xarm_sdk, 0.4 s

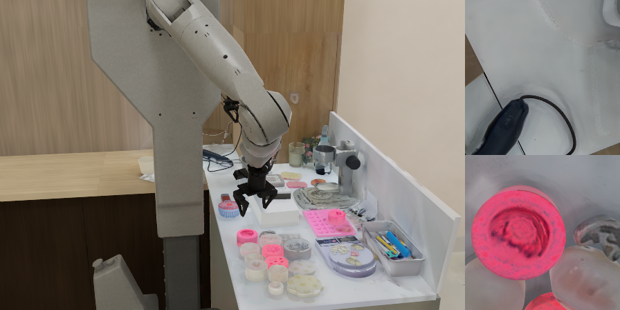R 237 -134 130, -4 16 -99, 92 40 3, 89. L 296 515 255, 22 -10 -97, -43 -90 0, 88. Base. Camera -92 -1742 918, 15 93 -34, 99 -16 0
right.set_servo_cartesian([237.1, -133.7, 129.6, 178.5, -9.7, 114.0])
right.set_gripper_position(837)
left.set_servo_cartesian([296.3, 515.4, 254.7, -179.8, -13.9, -25.2])
left.set_gripper_position(835)
base.move(0.0, 0.0, 0.0)

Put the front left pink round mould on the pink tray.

right.set_servo_cartesian([215.1, -136.3, 109.5, 180.7, -10.0, 113.8])
right.set_gripper_position(850)
left.set_servo_cartesian([296.3, 515.6, 254.6, -179.8, -13.9, -25.2])
left.set_gripper_position(846)
